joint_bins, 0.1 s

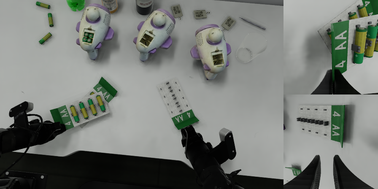R joints 58 76 -14 81 -21 28, 201 -148 94, 62 26 -74, -64 -39 -66, 15. L joints 9 79 -8 -84 32 64, 180 221 59, 33 -47 -82, 30 -77 57, 1. Camera 101 -30 863, 25 3 -97, 12 -99 0

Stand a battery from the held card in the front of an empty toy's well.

106 117 124 114 153 109 39 110 122 125 131 116 124 0
